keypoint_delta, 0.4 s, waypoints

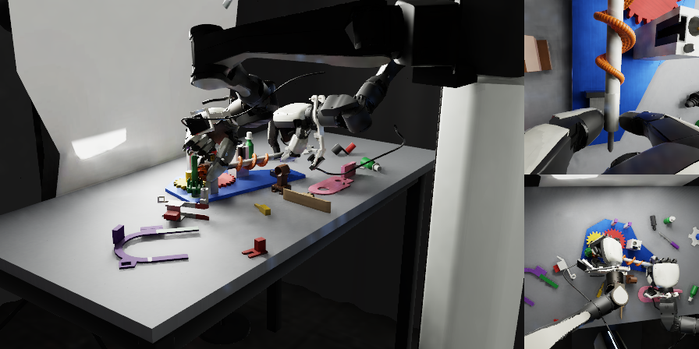R 47 429 1479, -38 92 11, -61 -33 72, 13, tips -14 -90 78, -13 -52 83, -23 -74 14, -41 -74 7, -58 -73 -5. L -134 430 1339, -22 95 -21, -62 4 79, 36, tips 12 -102 79, 13 -41 79, 18 -72 14, 35 -73 4, 53 -71 -3. Camera 492, 0 31 95, 100 0 0

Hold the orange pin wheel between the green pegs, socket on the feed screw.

R498501500494496511510505492t500499500i500501500 L499498499522498472477501529t500500500i500500500
